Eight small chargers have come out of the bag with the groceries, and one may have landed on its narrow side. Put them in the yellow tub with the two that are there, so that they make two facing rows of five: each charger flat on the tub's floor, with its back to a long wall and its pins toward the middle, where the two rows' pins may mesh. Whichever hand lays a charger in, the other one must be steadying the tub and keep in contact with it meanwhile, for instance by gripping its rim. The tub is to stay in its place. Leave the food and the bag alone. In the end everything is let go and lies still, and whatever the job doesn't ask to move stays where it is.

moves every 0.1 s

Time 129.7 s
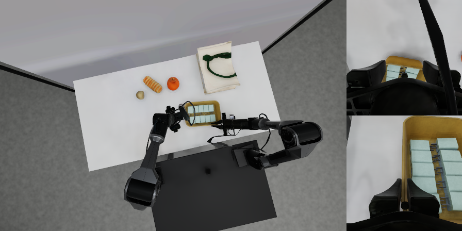C586 R564708249421561496490494599012 L504689258522597506469501595070

R500500500500500500522
R500500500500500500513
hold
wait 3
R506493500
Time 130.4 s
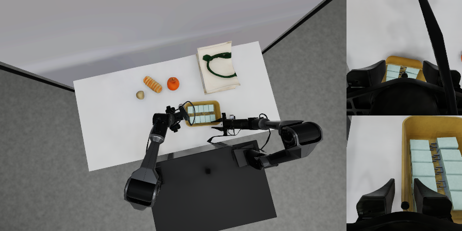C586 R565708248421561496490495599029 L504689258522597506469501595070

R512485501
R518472501
R522463500
R520465499
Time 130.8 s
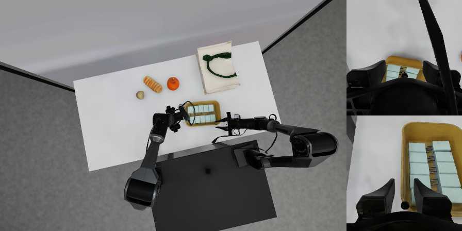C586 R570700249421561496490494599029 L504689258522597506469501595070

R517469498
R509480497
R503488500
R500493501
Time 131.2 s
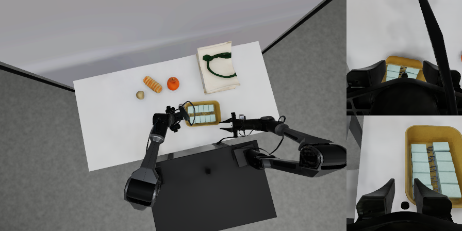C586 R573695248422562494489496599029 L504689258522597506469501595070

R500494503
R499494503
R499494503
R499495503
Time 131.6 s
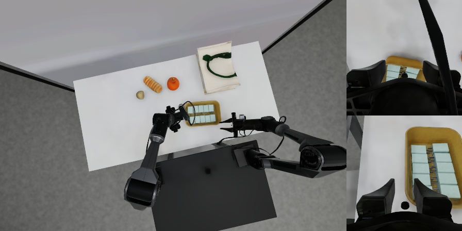C586 R573694248421561494490496599029 L504689258522597506469501595070

R500497503
R500499502
hold
hold
hold
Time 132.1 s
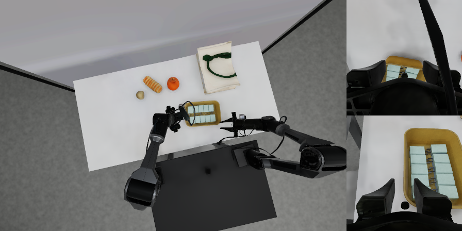C586 R573693248421561495490495599029 L504689258522597506469501595070

R495510501 L509503505500501501460
R490520501 L518507511500502503460
R487529502 L527511519501505506460
R485533501 L533514522501507509468
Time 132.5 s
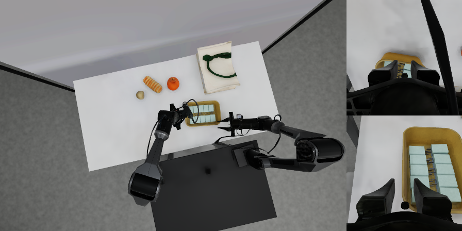C586 R570698249420560495490495599029 L510690262520598507472499596017

R487531500 L530513520500507509481
R489525499 L530514519500507510495
R491520499 L530515520500507511500
R493517499 L529514520501507511500
